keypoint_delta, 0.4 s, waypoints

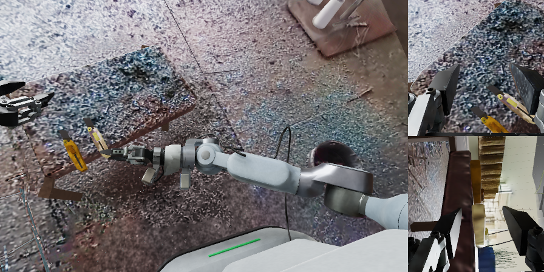R -177 607 145, -100 -2 1, 2 -100 0, 46. L -262 398 216, 14 68 72, 96 9 -27, 53. Camera 864, 15 93 33, 99 -16 0

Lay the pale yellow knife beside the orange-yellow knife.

R535497501501508488500499487 L500500500504500499496500502
